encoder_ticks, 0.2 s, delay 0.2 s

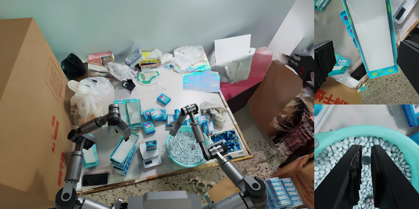R joints 163 -96 -76 -51 4 112 -33, 496 -120 177, 6 9 -99, 82 -57 0, 10. L joints 5 71 -50 -88 -83 122 -38, 405 223 339, 0 0 -100, -71 -71 0, 72. Camera -106 41 1398, 57 -3 -82, -3 -100 1
3900,952,1183,1467,2099,3328,1672,10,2102,2850,1474,1051,1100,3432,1616,72

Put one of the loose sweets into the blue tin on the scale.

3887,935,1174,1450,2116,3306,1678,3,2102,2850,1474,1051,1100,3432,1616,72
